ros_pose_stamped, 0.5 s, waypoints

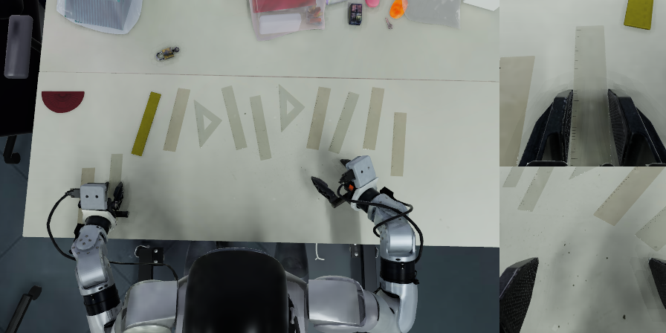R 232 -202 46, 60 52 -61, 46 -85 -27, 84. L 211 298 10, 78 -3 -63, -5 -100 -1, 27. Camera 135 -2 857, 14 -2 -99, -2 -100 2
right_pose: {position: {x: 0.2321, y: -0.2020, z: 0.0457}, orientation: {x: -0.881, y: -0.165, z: -0.382, w: 0.223}}
right_gripper: {position: 0.0840}
left_pose: {position: {x: 0.2105, y: 0.2981, z: 0.0100}, orientation: {x: 0.902, y: -0.025, z: 0.430, w: 0.007}}
left_gripper: {position: 0.0269}

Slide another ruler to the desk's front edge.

right_pose: {position: {x: 0.2320, y: -0.2019, z: 0.0457}, orientation: {x: -0.881, y: -0.165, z: -0.382, w: 0.223}}
left_pose: {position: {x: 0.1762, y: 0.2998, z: 0.0054}, orientation: {x: 0.907, y: -0.011, z: 0.420, w: 0.006}}
left_gripper: {position: 0.0231}
